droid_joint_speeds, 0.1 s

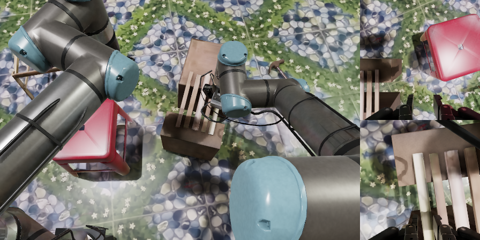R joints 93 -69 112 -133 -90 24, 528 -149 288, 0 -1 -100, 36 93 -1, 27. L joints 61 -88 97 -99 -90 -17, 503 178 523, 0 1 -100, 22 98 1, 34. Camera 124 -25 1156, 36 2 -93, 3 -100 -1

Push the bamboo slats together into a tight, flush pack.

[-0.03, 0.00, 0.01, 0.00, 0.00, 0.72, 0.58, 0.00, 0.00, 0.00, 0.00, 0.00, 0.00, 0.61]
